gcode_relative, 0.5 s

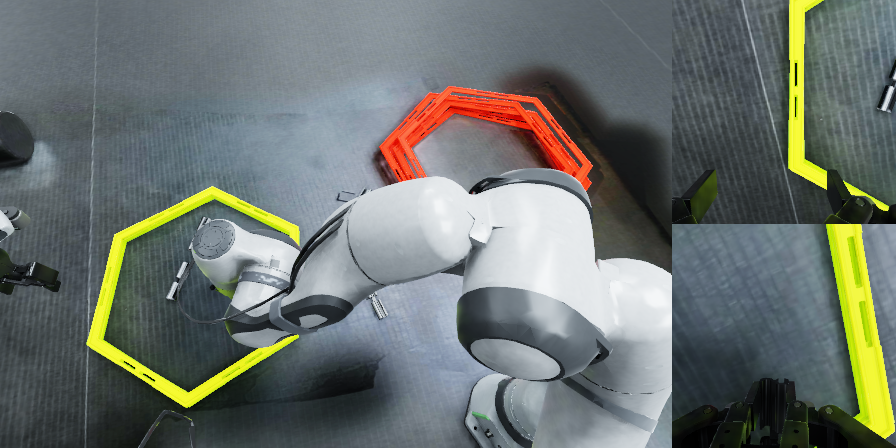R 418 144 64, 2 2 -100, -51 -86 -3, 24. L 545 532 206, 0 0 -100, -30 -95 0, 88. Camera 122 43 925, 43 -16 -89, -35 -94 0

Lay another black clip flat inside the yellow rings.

T1 G91 G1 X0.1 Y5.0 Z-20.2 A-0.1 B0.1 C0.3 S0.0
T2 G91 G1 X0.3 Y0.1 Z-0.1 A0.0 B0.0 C0.0 S88.3
